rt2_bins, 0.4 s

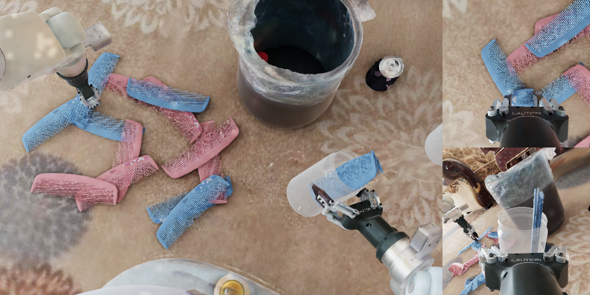R 426 -81 153, 48 79 -37, 62 -61 -50, 86. L 415 485 21, -4 2 -100, -49 -87 0, 46. Camera 107 6 1215, 26 12 -96, 41 -91 0

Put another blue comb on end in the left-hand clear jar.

0 128 128 128 128 128 128 142 128 128 131 128 128 128 255
